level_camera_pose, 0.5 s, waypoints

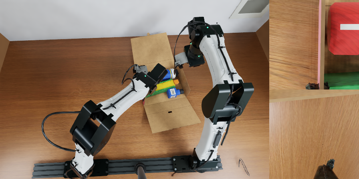R 276 653 405, 18 97 14, -17 -11 98, 0. L 28 721 307, -11 90 42, 98 2 21, 2. Camera 797, -1 93 37, 100 1 0
R569663351518597514483489598000 L507680327489590542598502521002

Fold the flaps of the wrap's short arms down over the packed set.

R572668356529595513460500592000 L508680320484591539592499540000
